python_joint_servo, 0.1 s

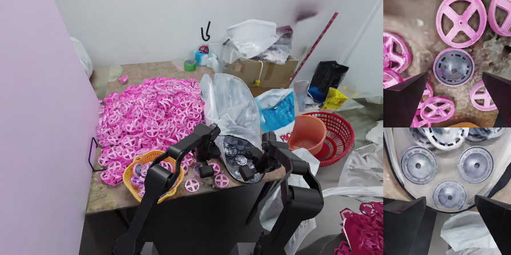R joints -10 103 66 -45 -5 -32, 342 -274 43, 16 7 -98, 39 -92 0, 67. L joints -35 135 116 -71 0 41, 378 -25 41, -1 1 -100, -97 -26 0, 75. Camera -124 31 836, 69 -1 -72, 0 -100 2
right.servo_j([-0.173, 1.794, 1.150, -0.782, -0.093, -0.560])
right.gripper.move(0.067)
left.servo_j([-0.604, 2.364, 2.022, -1.237, -0.003, 0.715])
left.gripper.move(0.075)

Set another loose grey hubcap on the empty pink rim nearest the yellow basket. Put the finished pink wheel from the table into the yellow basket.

left.gripper.move(0.076)
